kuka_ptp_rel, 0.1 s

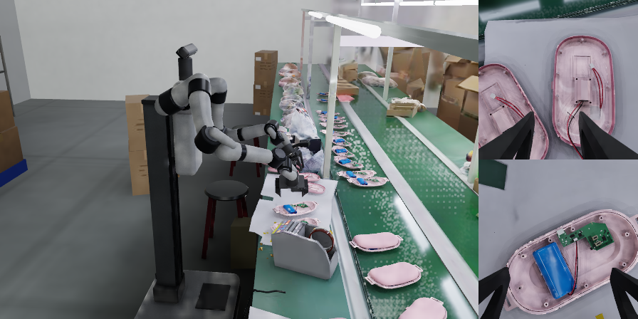R joints -30 48 -46 -98 -2 16 -57, 497 -120 90, 2 49 -87, 100 3 5, 89. L joints 7 19 -5 -123 11 70 -5, 542 180 98, 61 -14 -78, -23 -97 -1, 39. Torso joints 683. Base. Camera 473 -1766 842, -11 93 -34, 99 12 0

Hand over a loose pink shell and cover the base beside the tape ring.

R: PTP_REL {A1 1.68, A2 1.67, A3 0.59, A4 -3.49, A5 4.12, A6 4.88, A7 5.27}
R: GRIP(89.9)
L: PTP_REL {A1 -1.58, A2 -2.90, A3 -3.10, A4 3.50, A5 -1.15, A6 0.25, A7 1.51}
L: GRIP(27.2)
